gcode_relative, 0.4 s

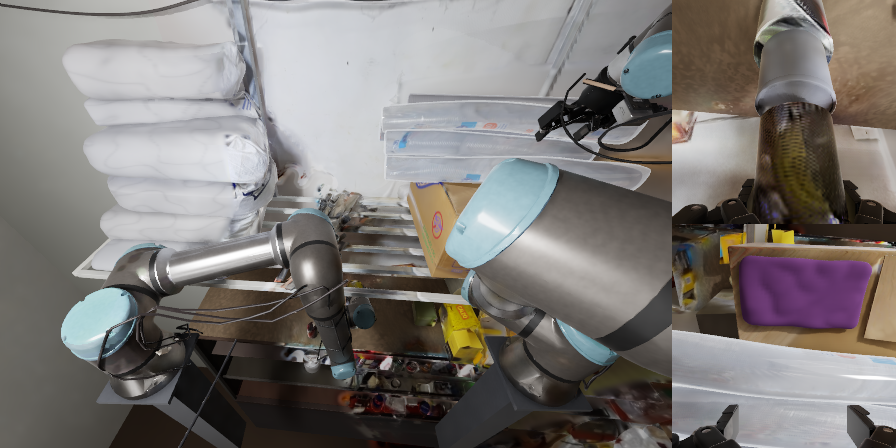R 374 -526 982, 48 -1 -88, 1 100 -1, 87. L 452 -64 262, 81 6 -59, -7 100 0, 69. Camera -254 2 1236, 76 2 -65, 2 -100 -1

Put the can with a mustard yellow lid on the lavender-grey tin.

T2 G91 G1 X-0.5 Y0.4 Z-5.1 A0.0 B0.0 C0.0 S28.3
